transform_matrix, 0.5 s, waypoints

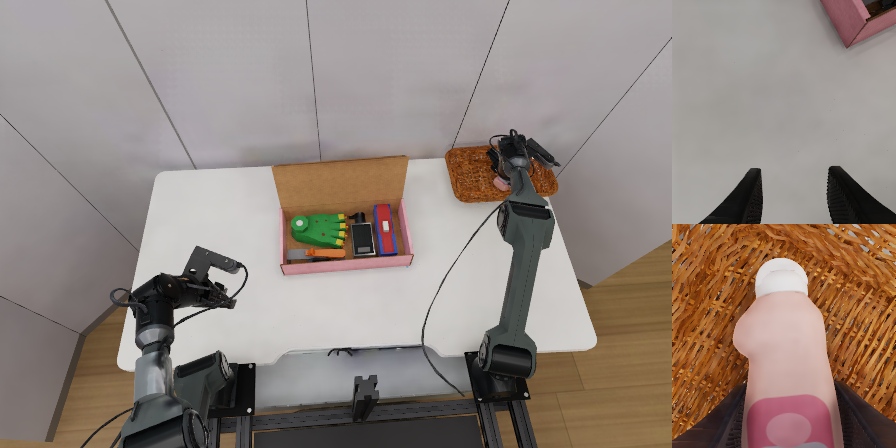R 537 -495 38, 19 -33 -92, -85 -52 1, 45. L 184 303 178, 37 -17 -91, -40 -92 1, 35. Camera -147 23 1051, 48 0 -88, -4 -100 -2
right matrix: 0.485 -0.853 0.193 0.537 -0.786 -0.522 -0.332 -0.495 0.384 0.009 -0.923 0.038; gripper: 0.045
left matrix: 0.838 -0.398 0.374 0.184 -0.361 -0.917 -0.168 0.303 0.409 0.005 -0.912 0.178; gripper: 0.035

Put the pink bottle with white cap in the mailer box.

right matrix: 0.542 -0.812 0.219 0.521 -0.745 -0.584 -0.322 -0.463 0.390 0.011 -0.921 0.122; gripper: 0.000
left matrix: 0.838 -0.399 0.372 0.184 -0.362 -0.917 -0.168 0.303 0.408 0.006 -0.913 0.177; gripper: 0.036
